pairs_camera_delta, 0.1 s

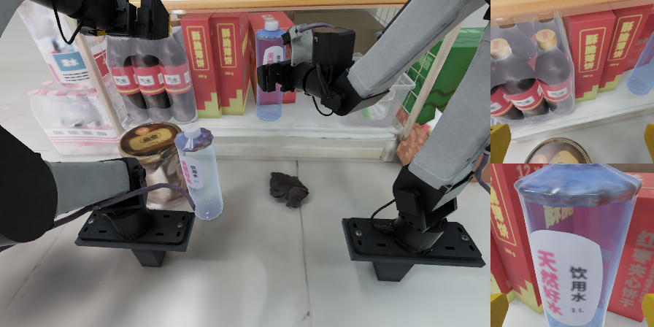R 87 -238 626, -43 -49 76, 90 -32 30, 93. L -198 -253 466, 26 -19 95, 96 16 -23, 93. Camera 410, -4 -75 -67

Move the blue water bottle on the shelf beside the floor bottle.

R: position x=-9 y=-14 z=+17 rotation rx=+0.1 ry=+0.0 rz=-0.1 grip=+1 | L: position x=+0 y=+0 z=+0 grip=+1
